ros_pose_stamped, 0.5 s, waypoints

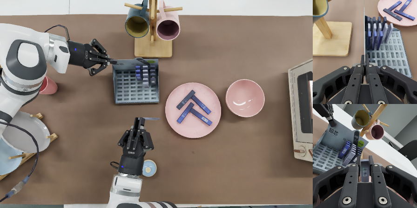R 461 52 188, 97 -17 -17, -3 -81 59, 18. L 682 155 130, 1 -77 -63, -100 -1 0, 3. Camera 439 -1 854, 12 0 -99, -1 -100 0
right_pose: {position: {x: 0.4606, y: 0.0517, z: 0.1875}, orientation: {x: 0.745, y: 0.179, z: 0.590, w: 0.256}}
right_gripper: {position: 0.0179}
left_pose: {position: {x: 0.6816, y: 0.1548, z: 0.1299}, orientation: {x: 0.642, y: -0.636, z: 0.304, w: 0.301}}
left_gripper: {position: 0.0032}

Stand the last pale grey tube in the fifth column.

right_pose: {position: {x: 0.5472, y: 0.0421, z: 0.1580}, orientation: {x: 0.738, y: 0.043, z: 0.672, w: 0.043}}
right_gripper: {position: 0.0003}
left_pose: {position: {x: 0.6818, y: 0.1597, z: 0.1269}, orientation: {x: 0.644, y: -0.638, z: 0.297, w: 0.301}}
left_gripper: {position: 0.0001}
